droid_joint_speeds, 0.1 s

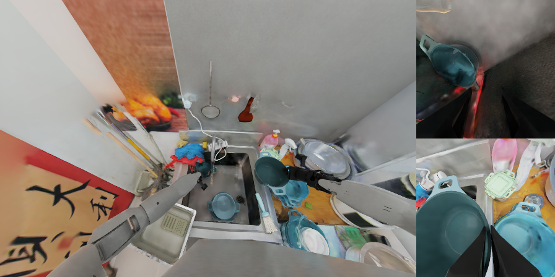R joints 25 -85 15 119 -101 -10 -24, 438 -391 444, 59 15 -79, -4 -98 -22, 9. L joints 17 31 -58 -79 -71 7 57, 487 156 166, 30 10 -95, -70 70 -15, 53. Torso joints -132. Base. Camera 161 57 1092, 62 0 -79, 1 -100 0

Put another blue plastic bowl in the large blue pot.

[0.27, -0.48, 0.02, 0.05, -0.35, 0.59, 0.07, 1.00, 0.03, -0.09, 0.00, 0.24, -0.01, -0.03, -0.12, 0.40, 0.000, 0.000, 0.000, 0.00]
